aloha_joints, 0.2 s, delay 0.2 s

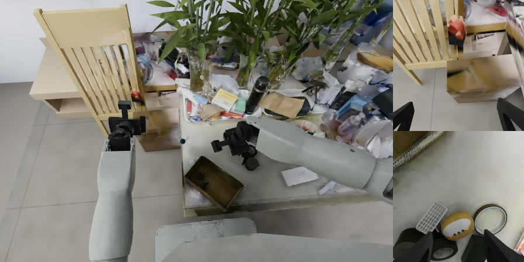R joints -29 -44 67 98 28 -35 60, 461 -132 546, 12 11 -99, 97 22 14, 53. L joints -6 9 0 -98 1 41 0, 596 288 611, 78 8 -62, -1 -99 -14, 89. Torso joints -445. Base. Head -6 63. Camera 162 52 1324, 44 -5 -90, -10 -100 1
[-0.102, 0.151, -0.002, -1.705, 0.009, 0.711, -0.007, 0.99, -0.513, -0.769, 1.165, 1.718, 0.487, -0.615, 1.040, 0.59, -0.445, 0.000, 0.000, 0.000, -0.102, 1.107]

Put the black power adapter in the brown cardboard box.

[-0.102, 0.151, -0.002, -1.705, 0.009, 0.711, -0.007, 0.99, -0.543, -0.762, 1.066, 1.483, 0.408, -0.645, 1.134, 0.70, -0.445, 0.000, 0.000, 0.000, -0.102, 1.107]
